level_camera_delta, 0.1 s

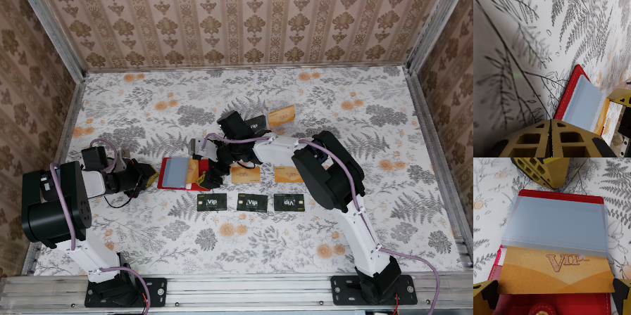R -136 917 502, -80 60 -5, -6 0 100, 84. L -275 933 491, 62 60 51, 47 -80 38, 0. Camera 947, -3 86 50, 100 3 0

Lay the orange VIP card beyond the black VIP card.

R507490497500500501495 L498507497497499503501
